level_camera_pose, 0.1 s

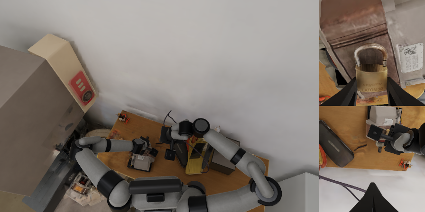R 19 882 340, -24 97 9, -96 -25 11, 0. L -144 1211 408, -13 99 6, -47 -1 -88, 33. Camera 1366, -2 85 52, 100 2 0
R505721335476597509404475511000 L464803352487599506453499412033

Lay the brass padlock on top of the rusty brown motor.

L464804352487599507454500411019
